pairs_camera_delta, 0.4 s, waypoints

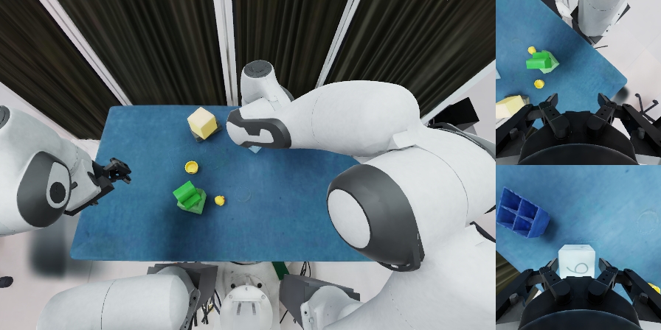R 30 -106 888, 2 39 92, -62 72 -29, 85. L -352 66 625, 0 37 93, -79 57 -23, 85. Camera 851, 0 -37 -93

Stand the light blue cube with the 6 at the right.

R: position x=-2 y=+1 z=+13 rotation rx=+1.3 ry=-0.8 rz=+0.3 | L: position x=+0 y=+0 z=+0 rotation rx=+0.0 ry=+0.0 rz=+0.1 grip=-1
